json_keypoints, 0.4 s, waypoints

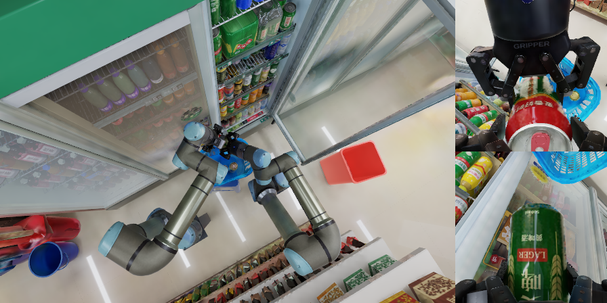R 328 -102 1210, 67 33 -66, -59 78 -21, 65. L 337 -84 1257, -1 -29 -96, -51 83 -24, 78. Camera 49 18 2397, 18 -10 -98, -50 -87 0
{"right": {"points": [247.1, -142.2, 1289.4, 353.0, -135.6, 1218.9, 302.7, -68.9, 1201.3]}, "left": {"points": [338.0, -49.5, 1372.2, 311.7, -43.5, 1245.5, 361.3, -124.2, 1268.9]}}

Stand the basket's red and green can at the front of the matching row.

{"right": {"points": [247.2, -142.0, 1289.5, 341.3, -119.8, 1214.9, 314.4, -84.2, 1205.5]}, "left": {"points": [332.5, -17.5, 1443.1, 309.4, -16.7, 1317.9, 352.6, -86.8, 1338.3]}}
